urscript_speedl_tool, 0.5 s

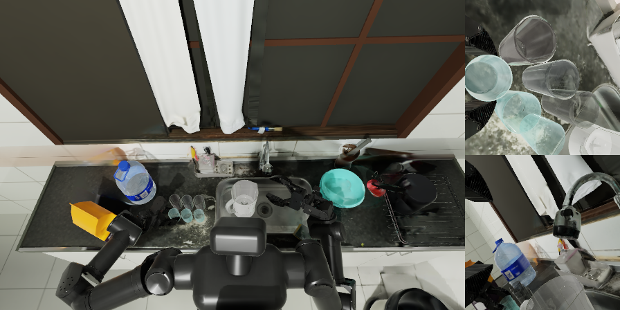R 141 987 474, -84 17 51, -14 84 -52, 80. L -336 1263 446, 41 81 42, 71 0 -70, 54. Camera 1321, -2 84 54, 100 2 0

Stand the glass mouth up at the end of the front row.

speedl(in_tool([0.000, 0.000, 0.000, 0.00, 0.00, 0.00]), a=5) # right
rq_move(61) # right
speedl(in_tool([0.007, 0.000, -0.010, 0.00, 0.00, 0.00]), a=5) # left
rq_move(94) # left
